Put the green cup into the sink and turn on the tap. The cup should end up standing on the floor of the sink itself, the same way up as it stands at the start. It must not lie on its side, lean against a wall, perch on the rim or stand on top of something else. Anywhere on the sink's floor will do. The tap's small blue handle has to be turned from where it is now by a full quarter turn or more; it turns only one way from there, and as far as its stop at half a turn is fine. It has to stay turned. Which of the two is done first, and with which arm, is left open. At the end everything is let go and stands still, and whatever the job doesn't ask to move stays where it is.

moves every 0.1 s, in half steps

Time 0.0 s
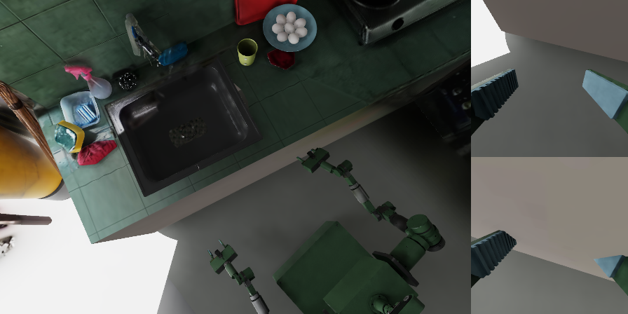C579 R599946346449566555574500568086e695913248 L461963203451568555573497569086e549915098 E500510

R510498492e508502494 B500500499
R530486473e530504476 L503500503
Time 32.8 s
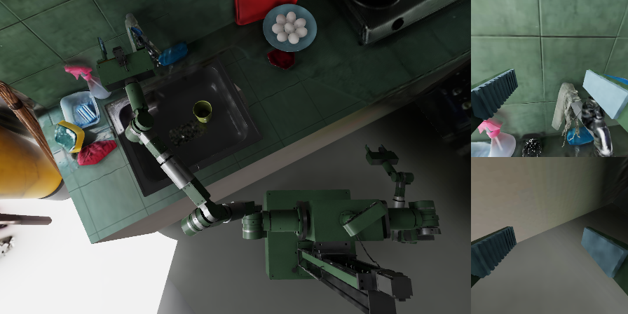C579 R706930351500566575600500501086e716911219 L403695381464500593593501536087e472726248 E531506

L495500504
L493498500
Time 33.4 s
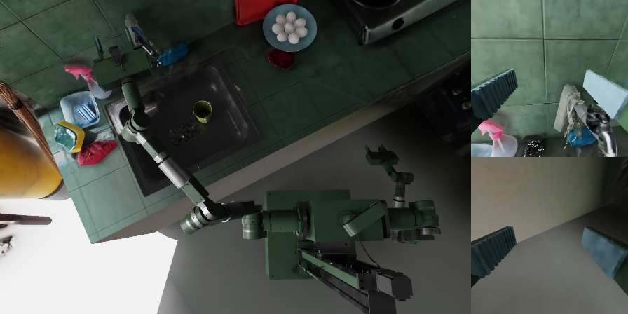C579 R706930351500566575600500501086e716911219 L401693380464500593593501536087e471726249 E531506

L490488489
L495496497
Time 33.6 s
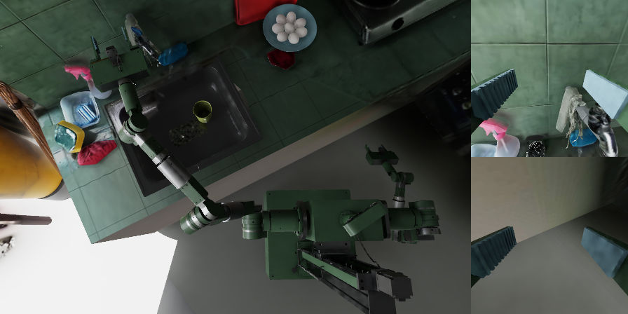C579 R706930351500566575600500501086e716911219 L400692379464499593593501536087e471726249 E531506

hold
hold
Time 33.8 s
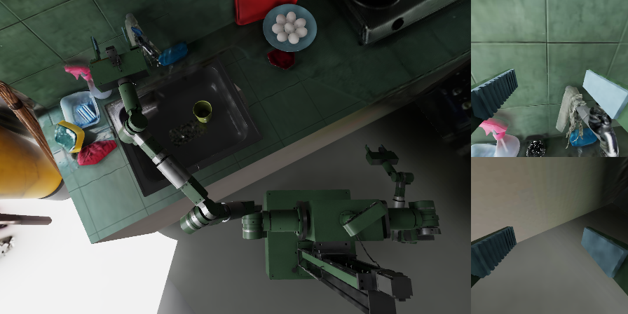C579 R706930351500566575600500501086e716911219 L400692379464500593593501536087e471726249 E531506

hold
L526488476e519490474
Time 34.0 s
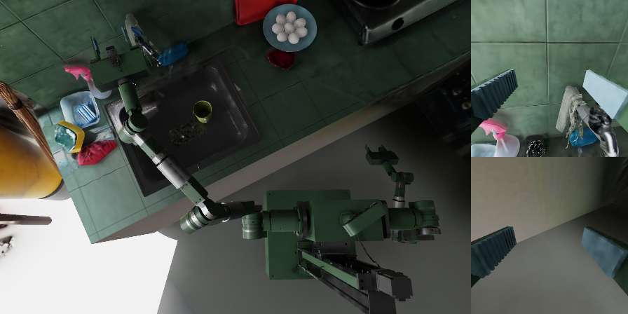C579 R706930351500566575600500501086e716911219 L400692378464500593593501536087e473726247 E531506

L576470420e562472411
L603462371e592470366
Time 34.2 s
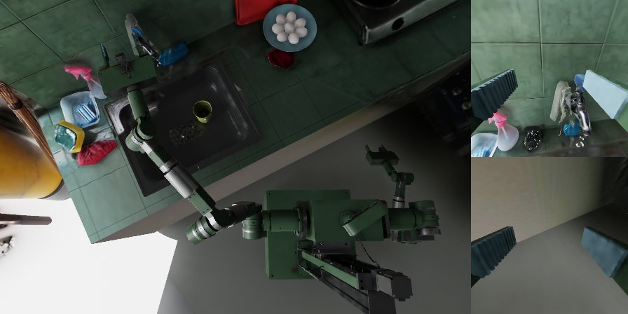C579 R707930351500566575600500500086e716911218 L410690369465501594594500535087e479723238 E531506

L577470383e577484386
L531486446e533496450
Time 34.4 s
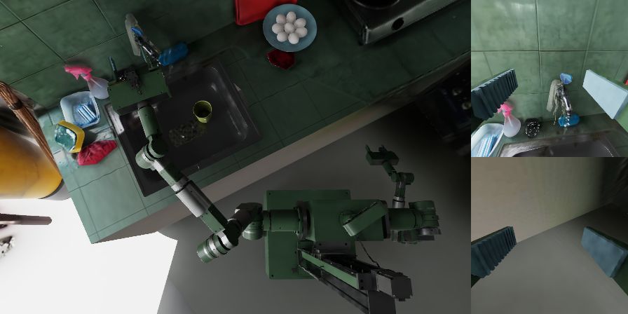C579 R706930351500566575600500500086e716911219 L417686357464499593593500536087e486722228 E531506

L505496491
L500500500
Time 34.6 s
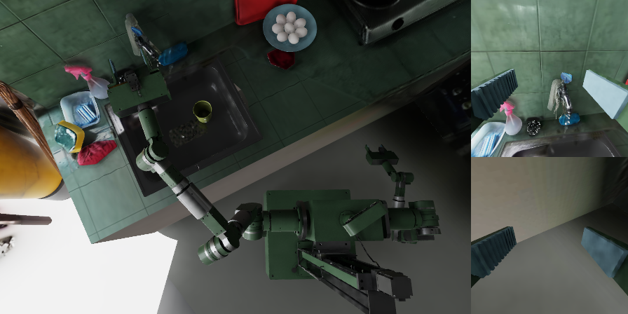C579 R706930351500566575600500501086e716911219 L417686357464500593593500536087e487722227 E531506

hold
hold
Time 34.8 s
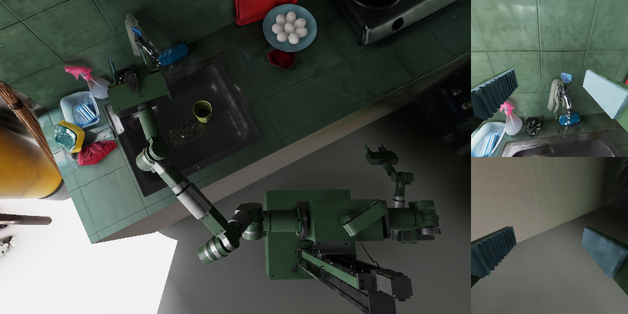C579 R706930351500566575600500501086e716911219 L417686357464500593593501536087e487722227 E531506

hold
hold
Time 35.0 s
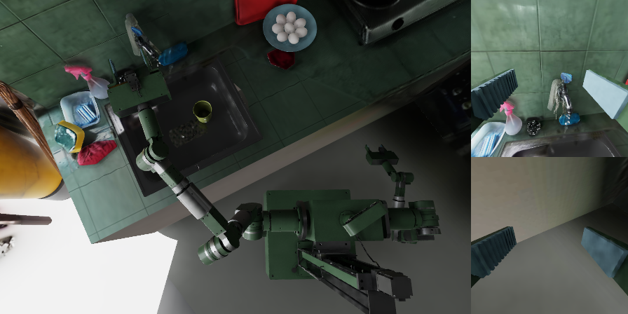C579 R706930351500566575600500501086e716911219 L417686357464500593593501536087e487722227 E531506

hold
hold
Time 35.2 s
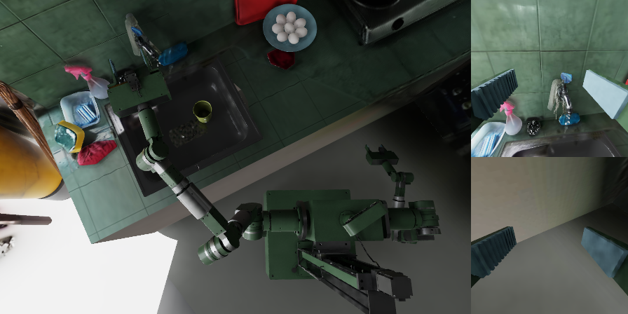C579 R706930351500566575600500501086e716911219 L417686357464500593593501536087e487722227 E531506

hold
hold
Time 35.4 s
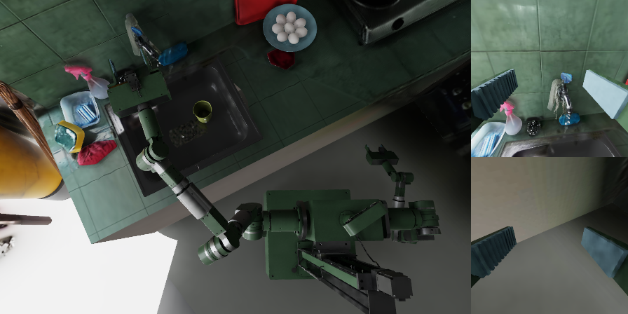C579 R706930351500566575600500501086e716911219 L417686357464500593593501536087e487722227 E531506

hold
hold
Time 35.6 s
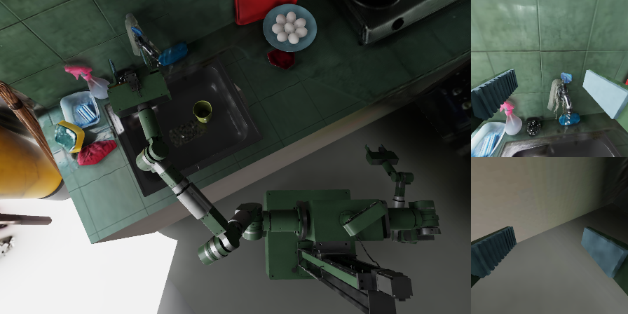C579 R706930351500566575600500501086e716911219 L417686357464500593593501536087e487722227 E531506

done
